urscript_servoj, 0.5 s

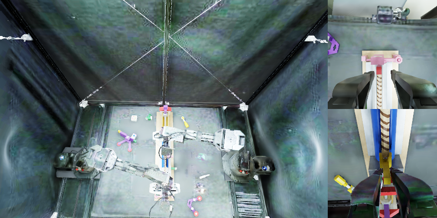R joints -14 23 -10 -8 72 -101, 143 -10 124, 14 -1 -99, -1 100 -1, 9. L joints -14 29 -23 -15 80 76, -169 -7 129, -25 2 -97, -1 100 2, 28. Camera -208 17 1216, 45 -1 -89, 2 -100 2
servoj([-0.2461, 0.4036, -0.1696, -0.1377, 1.2596, -1.7601]) # right
rq_move(216) # right
servoj([-0.2505, 0.5123, -0.3962, -0.2532, 1.3893, 1.3286]) # left
rq_move(137) # left

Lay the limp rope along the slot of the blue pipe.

servoj([-0.2449, 0.4011, -0.1724, -0.1384, 1.2598, -1.7597]) # right
rq_move(255) # right
servoj([-0.2363, 0.4895, -0.4294, -0.2521, 1.4183, 1.3251]) # left
rq_move(136) # left
